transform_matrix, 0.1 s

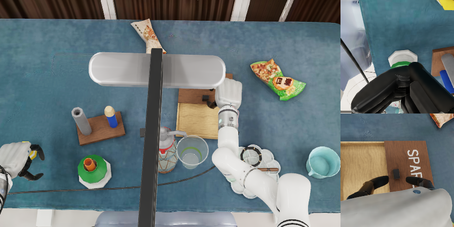R 594 -148 61, 30 46 -84, 95 -20 23, 34, tips 1 98 122, -13 128 147, -18 70 92, -34 75 80, -51 77 69. L 327 343 148, 1 -50 -87, 100 3 0, 38, tips -1 95 122, 17 129 147, 20 69 88, 37 74 78, 53 77 69. Camera 7 -18 1209, 42 0 -91, 0 -100 0
right matrix: 0.060 0.953 0.297 0.594 0.867 -0.198 0.458 -0.148 0.495 0.230 -0.838 0.061; gripper: 0.034; thumb: 0.001 0.098 0.122; index: -0.013 0.128 0.147; middle: -0.018 0.070 0.092; ring: -0.034 0.075 0.080; little: -0.051 0.077 0.069
left matrix: -0.023 1.000 0.011 0.327 0.867 0.025 -0.498 0.343 -0.498 -0.002 -0.867 0.148; gripper: 0.038; thumb: -0.001 0.095 0.122; index: 0.017 0.129 0.147; middle: 0.020 0.069 0.088; ring: 0.037 0.074 0.078; little: 0.053 0.077 0.069

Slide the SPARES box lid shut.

right matrix: 0.063 0.953 0.297 0.595 0.866 -0.200 0.458 -0.146 0.496 0.229 -0.838 0.056; gripper: 0.032
left matrix: -0.025 1.000 0.012 0.326 0.867 0.028 -0.497 0.344 -0.497 -0.002 -0.868 0.148; gripper: 0.044; thumb: -0.001 0.095 0.121; index: 0.017 0.128 0.146
